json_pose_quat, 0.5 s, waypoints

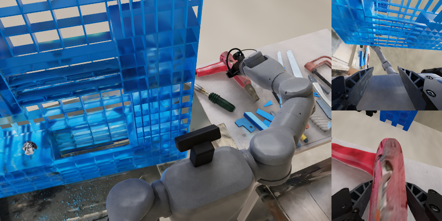R 602 -473 34, 63 -7 -77, 13 -97 20, 50. L 64 126 271, 57 -81 13, -1 15 99, 57. Camera -310 234 1276, 53 -21 -82, -37 -93 0
{"right": {"position": [0.602, -0.473, 0.034], "rotation": [0.071, 0.936, 0.097, 0.331], "gripper": 0.050}, "left": {"position": [0.064, 0.126, 0.271], "rotation": [0.725, 0.620, 0.224, 0.199], "gripper": 0.057}}

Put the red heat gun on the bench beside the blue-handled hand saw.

{"right": {"position": [0.602, -0.472, 0.024], "rotation": [0.070, 0.936, 0.098, 0.330], "gripper": 0.009}, "left": {"gripper": 0.056}}
